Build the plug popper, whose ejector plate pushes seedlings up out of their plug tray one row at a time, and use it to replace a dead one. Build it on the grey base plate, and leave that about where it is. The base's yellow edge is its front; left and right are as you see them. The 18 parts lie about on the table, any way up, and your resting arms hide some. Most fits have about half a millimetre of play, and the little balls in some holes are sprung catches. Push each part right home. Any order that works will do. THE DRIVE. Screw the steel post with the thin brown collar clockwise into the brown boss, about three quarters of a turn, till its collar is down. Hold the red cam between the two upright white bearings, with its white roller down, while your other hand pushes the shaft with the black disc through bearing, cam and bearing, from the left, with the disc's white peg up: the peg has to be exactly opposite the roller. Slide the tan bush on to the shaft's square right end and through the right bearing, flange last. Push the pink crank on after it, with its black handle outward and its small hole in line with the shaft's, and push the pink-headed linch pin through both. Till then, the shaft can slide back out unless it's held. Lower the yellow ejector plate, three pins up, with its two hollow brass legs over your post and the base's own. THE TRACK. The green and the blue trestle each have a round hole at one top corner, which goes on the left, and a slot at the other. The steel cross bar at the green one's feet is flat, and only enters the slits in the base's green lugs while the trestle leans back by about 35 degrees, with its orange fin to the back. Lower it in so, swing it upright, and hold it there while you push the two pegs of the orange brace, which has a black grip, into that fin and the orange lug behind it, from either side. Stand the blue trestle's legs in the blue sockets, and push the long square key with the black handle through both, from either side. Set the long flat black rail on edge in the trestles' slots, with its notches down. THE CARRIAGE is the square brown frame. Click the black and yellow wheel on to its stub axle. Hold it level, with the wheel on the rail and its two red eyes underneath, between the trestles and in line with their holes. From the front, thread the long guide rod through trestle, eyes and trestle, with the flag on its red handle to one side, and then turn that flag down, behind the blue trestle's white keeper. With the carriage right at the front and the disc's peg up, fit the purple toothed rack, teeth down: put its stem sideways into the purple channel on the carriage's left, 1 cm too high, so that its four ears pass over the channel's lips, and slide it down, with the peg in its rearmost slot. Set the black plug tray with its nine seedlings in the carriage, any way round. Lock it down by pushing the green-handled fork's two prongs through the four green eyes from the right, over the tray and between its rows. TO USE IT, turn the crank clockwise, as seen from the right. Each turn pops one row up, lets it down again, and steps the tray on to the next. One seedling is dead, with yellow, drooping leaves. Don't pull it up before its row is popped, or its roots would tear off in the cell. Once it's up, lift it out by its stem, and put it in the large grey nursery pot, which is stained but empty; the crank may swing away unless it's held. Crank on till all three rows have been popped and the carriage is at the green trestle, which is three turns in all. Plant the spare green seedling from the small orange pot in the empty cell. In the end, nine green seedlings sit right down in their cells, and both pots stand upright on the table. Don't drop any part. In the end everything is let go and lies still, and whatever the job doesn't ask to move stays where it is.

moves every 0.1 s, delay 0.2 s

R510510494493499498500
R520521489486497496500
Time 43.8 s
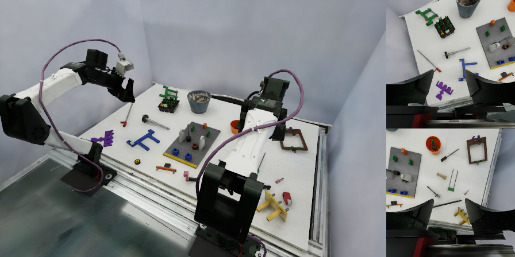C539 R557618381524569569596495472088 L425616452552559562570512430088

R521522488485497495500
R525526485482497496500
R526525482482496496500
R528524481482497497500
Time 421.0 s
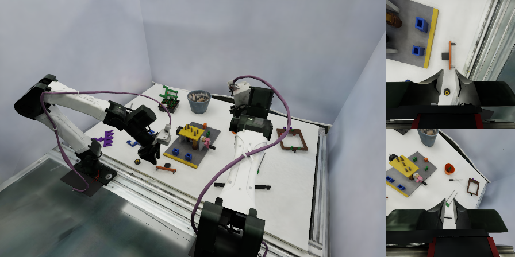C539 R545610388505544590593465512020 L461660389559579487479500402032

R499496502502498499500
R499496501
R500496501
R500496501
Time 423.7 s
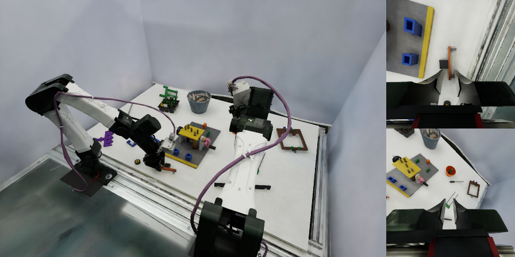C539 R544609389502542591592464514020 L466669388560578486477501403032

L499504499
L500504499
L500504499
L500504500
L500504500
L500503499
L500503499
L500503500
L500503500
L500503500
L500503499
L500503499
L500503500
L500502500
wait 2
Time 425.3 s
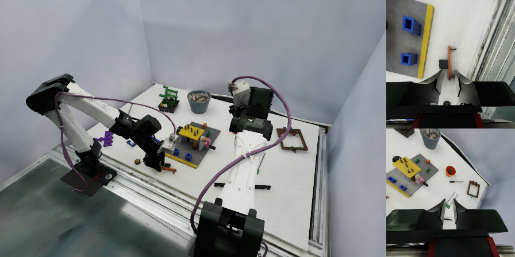C539 R544609389502542591592464514020 L466669388560579486477501403032

hold
hold
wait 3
L502499499
L502499499500500499467
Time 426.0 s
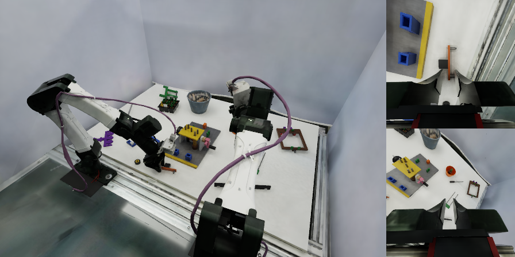C539 R544609389502542591592464514020 L465670388559580486478499402032

L502499500500500499467
L502498500500500499479
hold
hold
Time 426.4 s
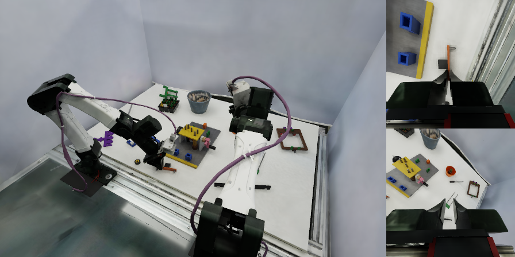C539 R544609389502542591592464514020 L465670388559579486479499402005

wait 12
R486502505498494504523 L494490502504501503496
R472505511496489508523 L488482505507502506496
R468507512495487509517 L486479505508502508496
R458514512492484511500 L485478502511505508496
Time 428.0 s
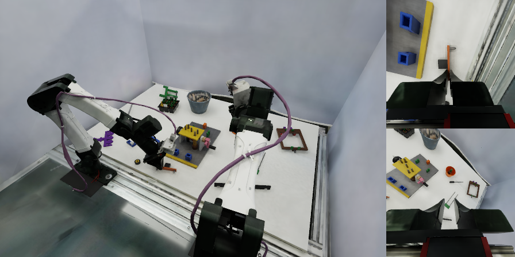C539 R544608390501542591592464515034 L465669388558580487479499402005

R455519510490484513500 L481484498514507510496
R457517507490485512500 L480490496514507511496
R454518505489484513500 L480489497515508510496
R453520502487484512500 L481487499516509509496
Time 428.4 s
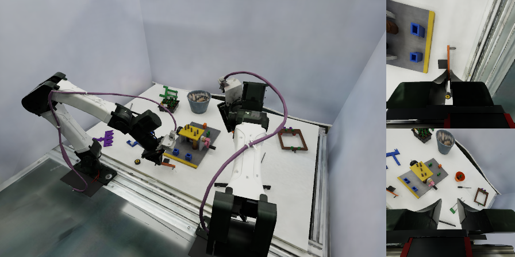C539 R533610395485545588591471530043 L464662387555583490474507404005

R454520500487484512500 L482487500516508508496
R452521497486484512500 L481486499517510508496
R452521494485484512500 L481486500518510508496
R455519492486485510500 L482488502517509507496
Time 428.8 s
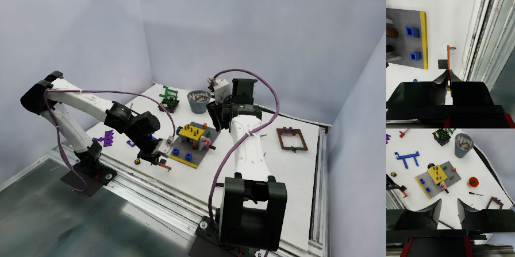C539 R521613397468549581587481546043 L461658383550587495464516408005

R453518490485484510500 L482487503517509506496
R453519488484484510500 L481487505518509506496
R457518487485486509500 L483487505517509506496
R455519484484485509500 L484485505518510505496
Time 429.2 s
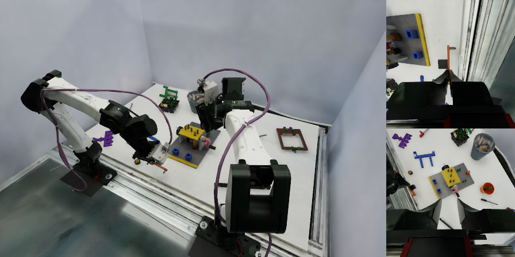C539 R508617398453553570579491560043 L458655381546589501453525415005

R454519481483485509500 L484485506519510505496
R458517481484486508500 L485486507518509504496
R456517478482485508500 L485485507519510504496
R456518475481485507500 L486484509519510503496
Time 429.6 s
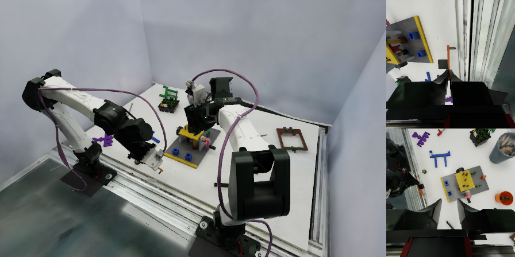C539 R496620396440556557570502572043 L455651379544590508444534425005

R459516475482486507500 L487485508518509503496
R458517471481485507500 L487484509519510503496
R459517468480485506500 L488483509520510502496
R462515470481486505500 L488484509519509502496
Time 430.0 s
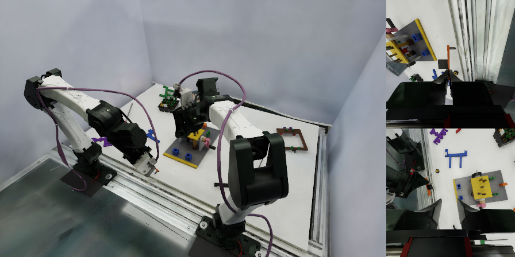C539 R483624392430558542558513580043 L453648377544589514435542436005

R461515466480486505500 L489483509520510501496
R463515464479486504500 L490483510520510501496
R466514464480487504500 L491483511520509501496
R467514464481487503500 L492483511519509500496
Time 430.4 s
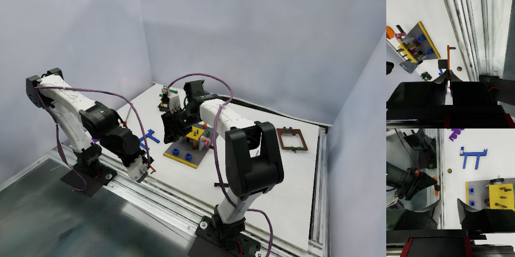C539 R472627387424559525546524585043 L451645376545587520429549450005

R472514466483488501500 L493484511519508500496
R475513468484489500500 L493485510518508500496
R479512472485490500500 L494486510517507500496
R487510477487494500500 L495488511514505500496
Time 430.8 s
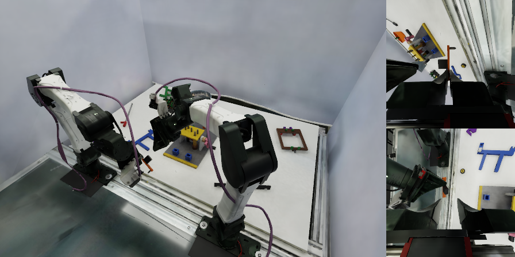C539 R462630380420560509535533588043 L449642375548584525425555463005

R495508479489496500500 L495486510517507499496
R501507480490498499500 L495485509519510499496
R502507481491498499500 L495486508519509499496
R502507482491498499500 L494489509517508499496
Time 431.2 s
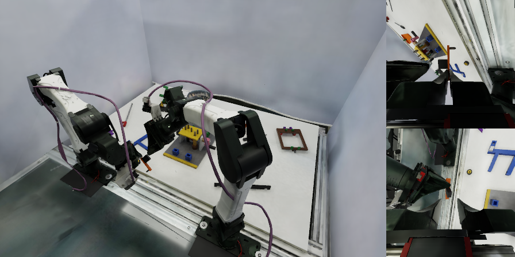C539 R458632377420560503530537588043 L448640375551581529423558473005

R502507482491498499500 L493492509516507500496
R502507481491498499500 L492495508516508500496
R502507482491498499500 L491497509515508501496
R502507482491498499500 L493499511513504500496
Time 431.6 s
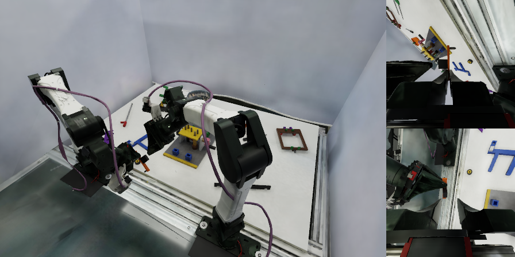C539 R458632377420560502530537588043 L448638373555578530422561485005

R502507482491498499500 L495500512511501500496
R502507482491498499500 L497499513510500500496
R502507482491498499500 L497499513510500500496
R502507483492498499500 L497499513509500500496
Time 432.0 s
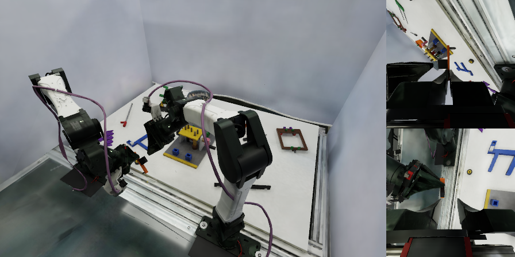C539 R458632377420560502530537588043 L447638372557576530422562491005

R501506486493499499500 L496499513509500500496
R501505490495499500500 L496499513509500500496
R501503494 L496500513509500500496
R501503496 L496499513509500500496
